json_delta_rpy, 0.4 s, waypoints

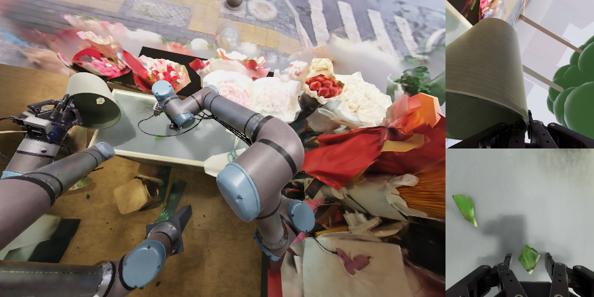R 590 148 18, 0 0 -100, 90 -43 0, 54. L 621 487 297, 92 -38 2, 17 45 88, 6. Camera 205 46 773, 24 -16 -96, -22 -97 11

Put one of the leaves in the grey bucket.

{"right": {"position": {"x": 0.6, "y": -1.2, "z": -9.3}, "rotation": {"roll": 0.0, "pitch": 0.0, "yaw": 0.1}}, "left": {"grip": 0.00}}
